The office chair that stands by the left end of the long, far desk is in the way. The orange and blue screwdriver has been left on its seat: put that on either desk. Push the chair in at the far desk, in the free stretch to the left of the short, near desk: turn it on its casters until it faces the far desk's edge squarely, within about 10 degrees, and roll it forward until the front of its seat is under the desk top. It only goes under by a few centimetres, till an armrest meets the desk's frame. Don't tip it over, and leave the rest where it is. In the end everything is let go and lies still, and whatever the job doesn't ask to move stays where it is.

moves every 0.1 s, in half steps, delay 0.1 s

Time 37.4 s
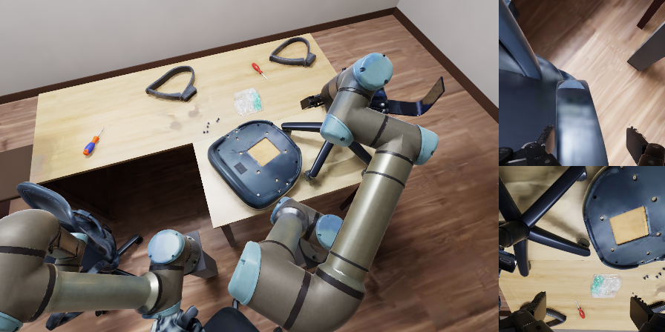C563 R552662393487586549404501472087 L325795267513597520585500447076

L512498481
L513500466500504500500
L513500458500508500500
L515500433500514500500
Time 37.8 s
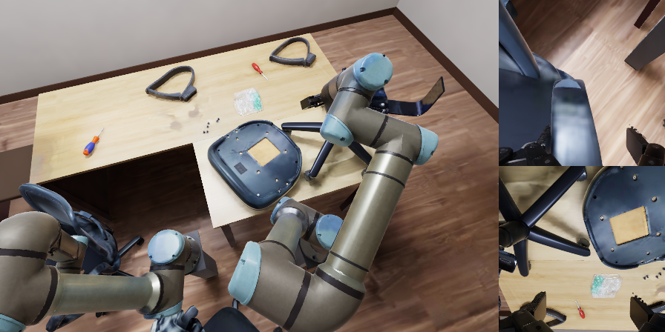C563 R552662393487586549404501472087 L327794260514597520583500444076

L515500421500516500500
L516500404500518500500
L515502400500518500500
L512500397500520500500
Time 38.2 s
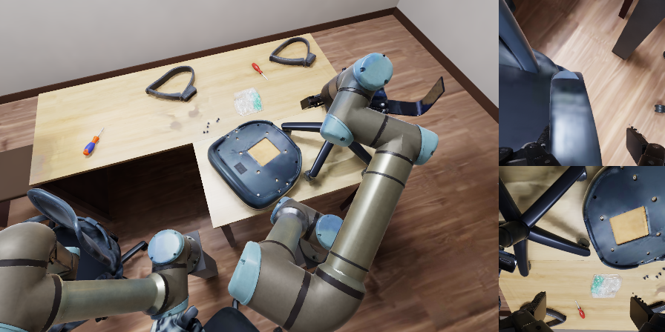C563 R552662393487586549404501472087 L329794247515597519577501436076

L510500396498520499500
L508500397498520499500
L504502396500518500500
L500502395500518500500
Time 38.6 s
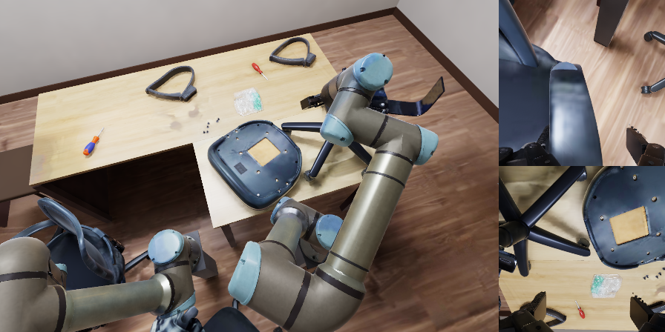C563 R552662393487586549404501472087 L331794228517597517569500427076

L497502396500518500500
L495500398500520500500
L494502395500518500500
L489500396500518500500
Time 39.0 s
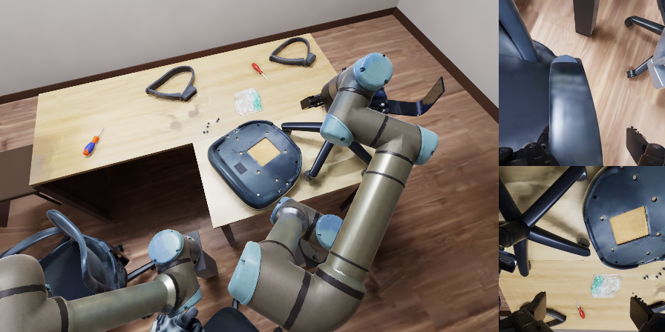C563 R552662393487586549404501472087 L330794207519597515559501419076

L487502397498518499500
L482500398498520499500
L482502400498520499500
L478502398499518502500
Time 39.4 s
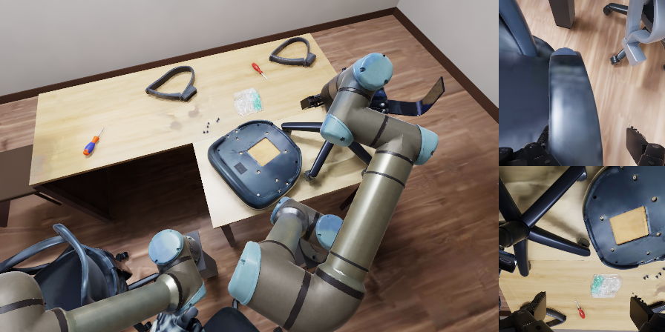C563 R552662393487586549404501472087 L327794192521597512550500413076

L475502400499518504500
L472502399499518504500
L468500402497520503500
L466502403497518503500
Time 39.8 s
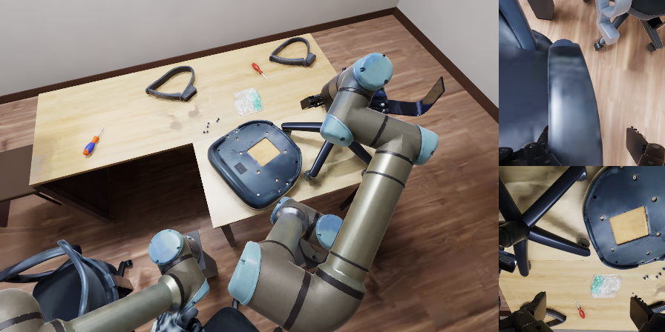C563 R552662393487586549404501472087 L322794174520598509540501408076

L463500404496518505500
L467502414498516506500
L470500423499516504500
L478502445499512502500
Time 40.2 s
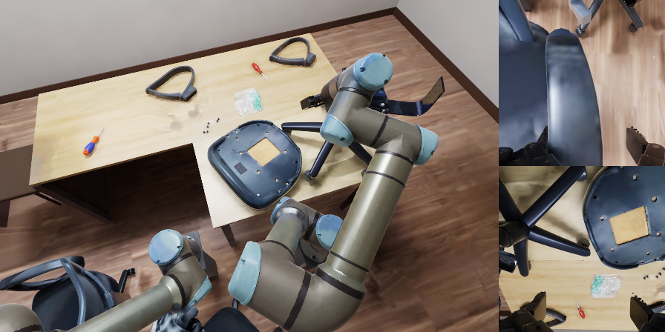C563 R552662393487586549404501472087 L315794158517598506530500404076

L484502459499508502500
L493502481
L499502491
hold
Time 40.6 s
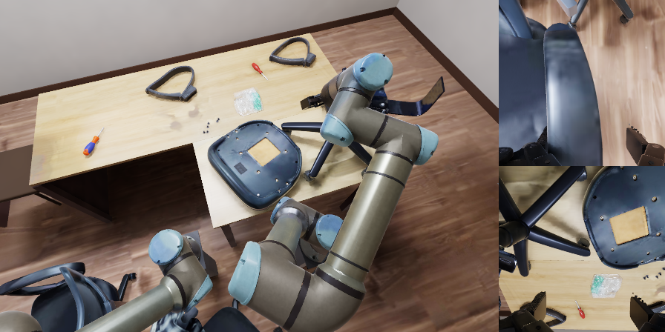C563 R552662393487586549404501472087 L313794153517599505526500404076

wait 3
L486498506499498504500
L472496510497494510500
L450496505495490517500
L441494494493488521500
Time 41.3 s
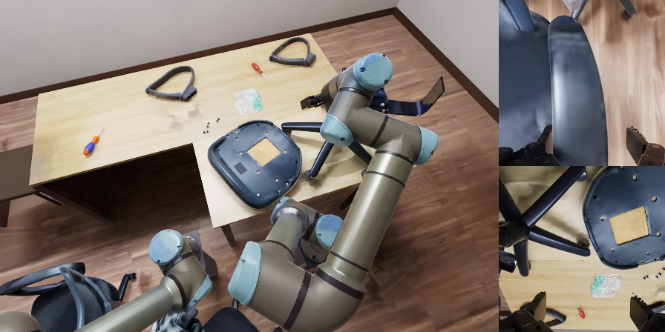C563 R552662393487586549404501472087 L308794154510599503530500405076

L438496484493490521500
L440500483495492517500
L448500485497496510500
L452500491
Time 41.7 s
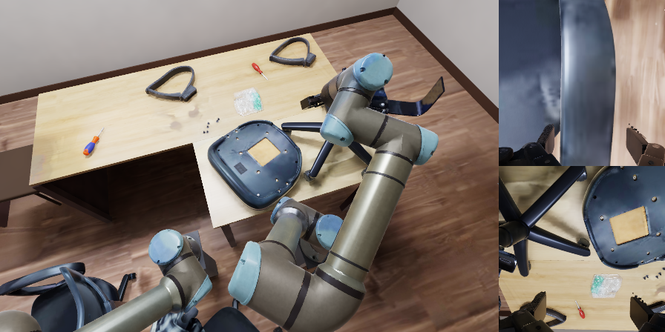C563 R552662393487586549404501472087 L299794151500600500534500406076

L465500504
L475502513
L483500520
L484500522
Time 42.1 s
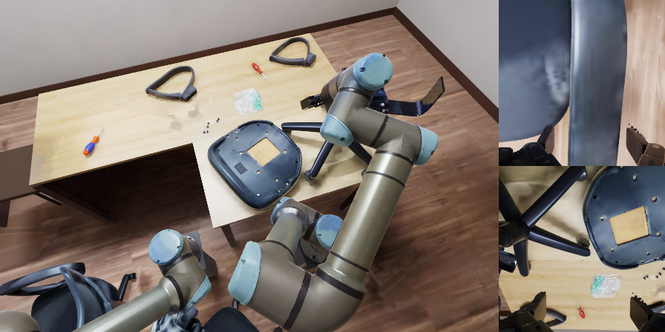C563 R552662393487586549404501472087 L294794152500600500534500406076

L474500529500504500500
L466498535500508500500
L441496553499516502500
L426498569500520500500
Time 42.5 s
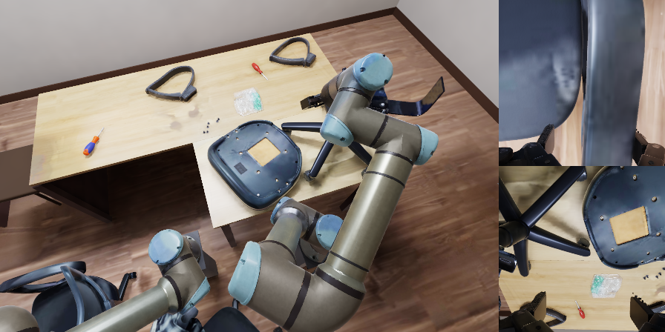C563 R552662393487586549404501472087 L288794158501600500530500405076

L406498592502528501500
L397500606502530501500
L395500620502534501500
L397502626500532500500
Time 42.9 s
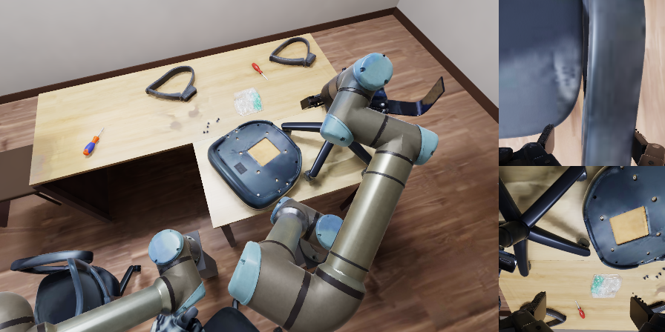C563 R552662393487586549404501472087 L268794178500600500510500401076

L405500631500532500500
L412500638500532500500
L421500643500534500500
L424500646500534500500
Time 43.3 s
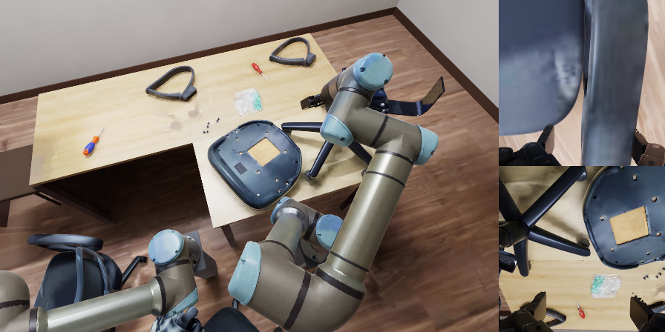C563 R552662393487586549404501472087 L254794199500600500492500400076

L433502649500532500500
L439502651501532498500
L450502656501532498500
L456500658501534498500
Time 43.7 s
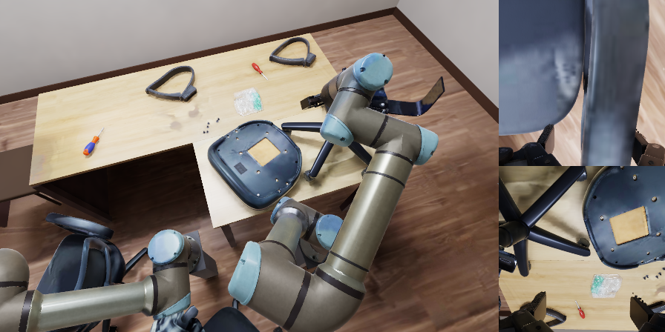C563 R552662393487586549404501472087 L243794226501600500472500404076

L467500662500532500500
L472498661502532501500
L484496661502532501500
L486496661502534501500
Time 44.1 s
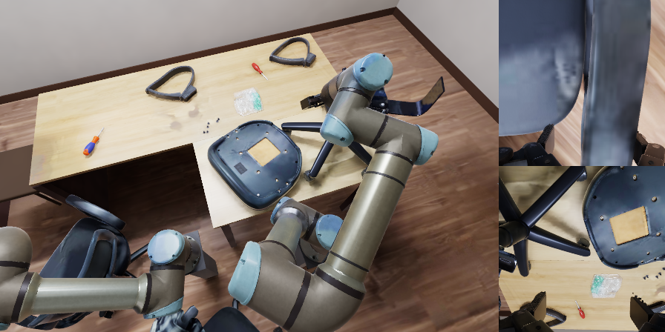C563 R552662393487586549404501472087 L237795254500600500453500411076

L500496664500534500500
L504496665500532500500
L515496662500532500500
L520496662500532500500
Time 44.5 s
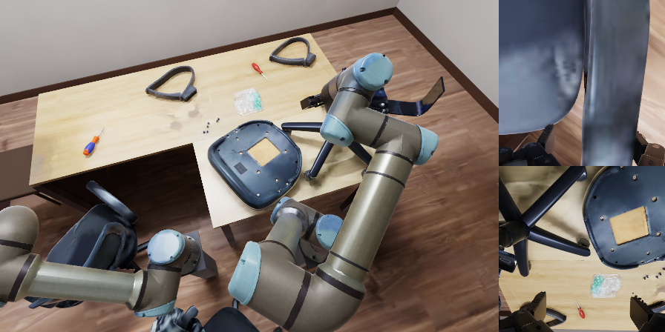C563 R552662393487586549404501472087 L238794283501600500436500423076

L531496659500534500500
L537496659500534500500
L547496656502534501500
L553496656502532501500
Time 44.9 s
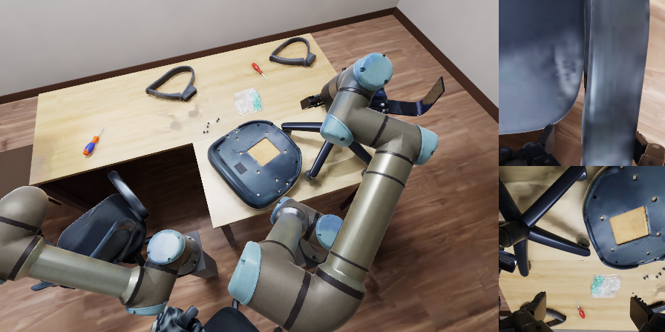C563 R552662393487586549404501472087 L244795311501600500422500438076

L563496650500532500500
L568496648500532500500
L574496637500532500500
L576496629502530501500
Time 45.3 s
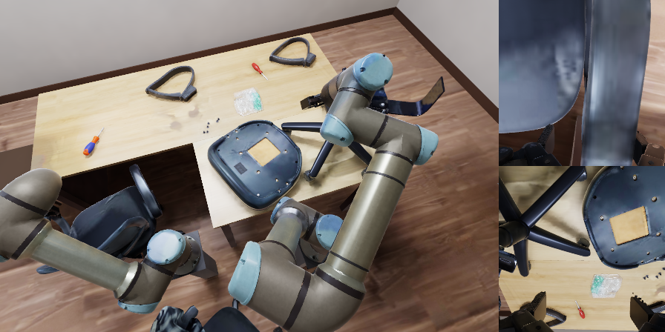C563 R552662393487586549404501472087 L256795338501600500411501455076

L570496609500526500500
L561496591500522500500
L543496562500514500500
L530496543500510500500
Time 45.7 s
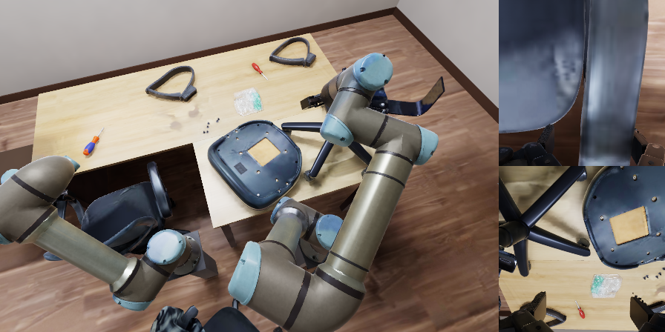C563 R552662393487586549404501472087 L268794355501600500405501468076

L514496521
L507496511
L501496503
L502496501
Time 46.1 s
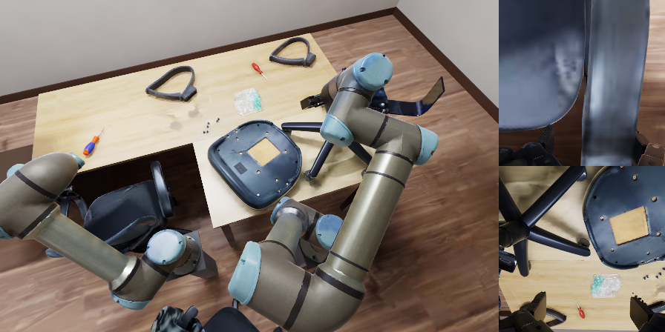C563 R552662393487586549404501472087 L269794357501600500405501470076

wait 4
L492492487
L484486472
L489454450
L502430442
L522400431501506503500
